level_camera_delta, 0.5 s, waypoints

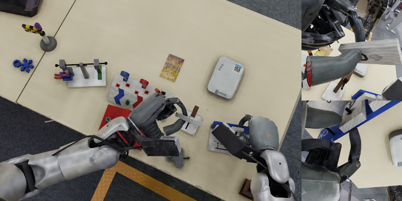R 259 1145 242, -35 94 4, -9 -7 99, 15, tips -40 152 33, -10 165 83, -19 121 31, -40 123 35, -59 115 34. L 84 979 240, 88 47 -9, -29 37 -88, 8, tips 45 -121 79, 40 -141 116, 16 -111 61, -1 -116 67, -23 -112 66. Camera 1228, 0 96 28, 100 0 0

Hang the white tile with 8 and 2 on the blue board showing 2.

R511471497500500500504r500500500 L500500500500500500492t500500501i500500500
